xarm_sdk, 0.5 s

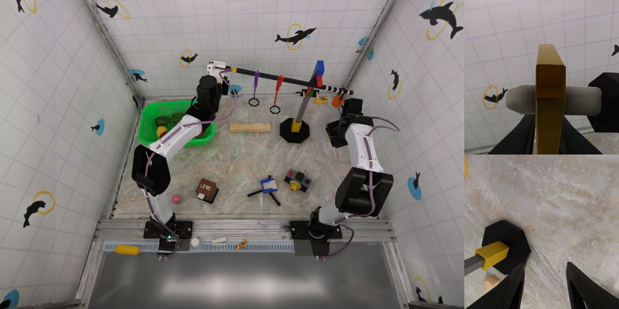R 347 -392 167, 41 -11 -91, -89 -29 -36, 36. L 529 82 373, 100 -10 -1, -10 -98 -16, 13. Camera -177 1 945, 50 4 -87, 1 -100 -4
right.set_servo_cartesian([346.6, -392.5, 167.4, -158.3, -12.4, -76.8])
right.set_gripper_position(323)
left.set_servo_cartesian([529.3, 82.3, 372.8, -92.9, -80.8, -92.6])
left.set_gripper_position(113)

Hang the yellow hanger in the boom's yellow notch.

right.set_servo_cartesian([346.6, -392.6, 167.5, -158.3, -12.4, -76.8])
right.set_gripper_position(319)
left.set_servo_cartesian([529.0, 76.1, 371.7, -89.4, -81.3, -94.8])
left.set_gripper_position(0)
